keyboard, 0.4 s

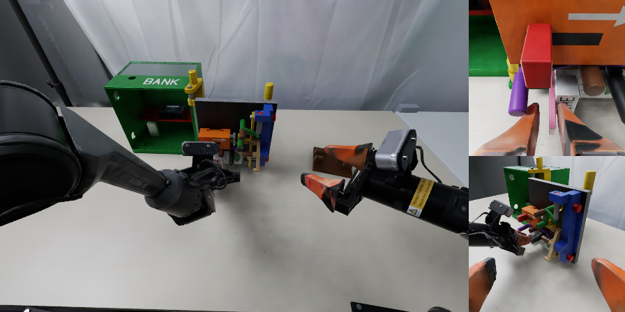R 165 288 273, -70 23 67, 70 3 72, 99. L -66 431 400, 3 50 87, 100 2 -4, 16. Camera 481, 0 70 72, 100 0 0

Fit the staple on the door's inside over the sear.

L> d2 r16 s23 e1 l1 z40
